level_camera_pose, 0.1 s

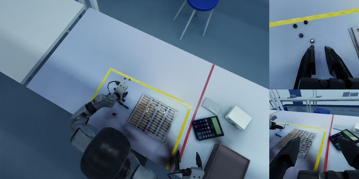R 239 767 -62, 9 25 96, 99 7 -11, 80. L -57 937 285, 44 72 54, 79 -2 -62, 21. Camera 964, 0 95 30, 100 0 0
R560692235509525596599507489080 L486734321544572554579498438021

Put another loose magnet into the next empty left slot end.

L483736324541572556581499442022
